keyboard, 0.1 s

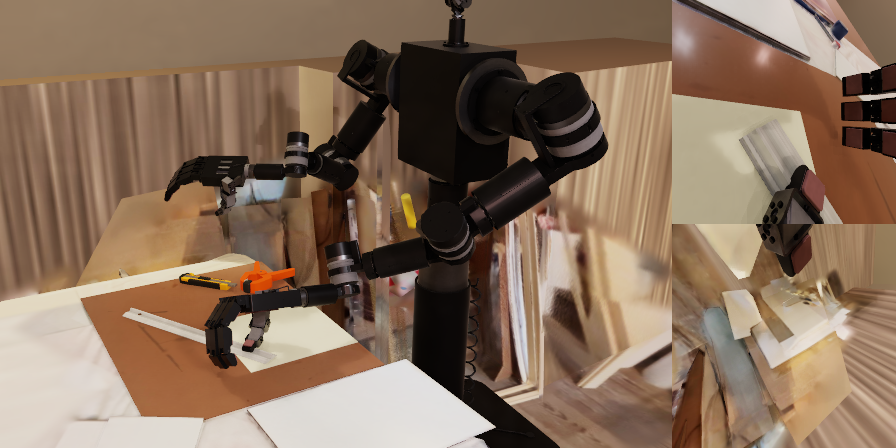R -398 743 2198, -61 64 -46, -57 5 82, 117, tips -38 84 166, 68 210 227, 64 238 202, 63 257 170. L -219 853 1471, -80 59 15, 24 8 97, 76, tips -25 -98 155, -10 -174 183, -16 -199 160, -17 -215 129. Base. Camera 878, 0 34 94, 100 0 0

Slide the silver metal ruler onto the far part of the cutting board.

L> x1
